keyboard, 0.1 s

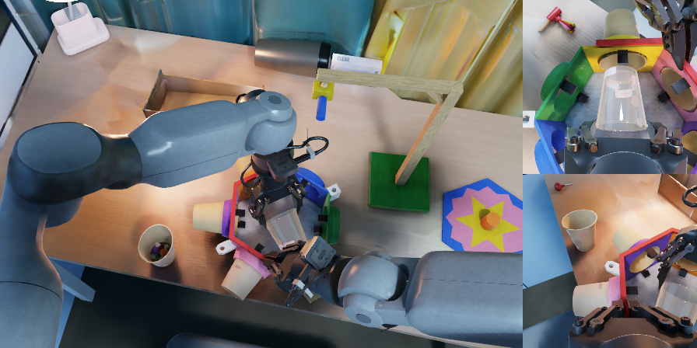R 6 984 264, -51 79 34, 56 0 83, 8. L 40 1029 362, 13 95 -27, -90 1 -44, 72. Camera 1089, 0 91 41, 100 0 0

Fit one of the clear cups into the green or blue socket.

R> a5 w1 e3 x8 L> a1 s1 q4 x41
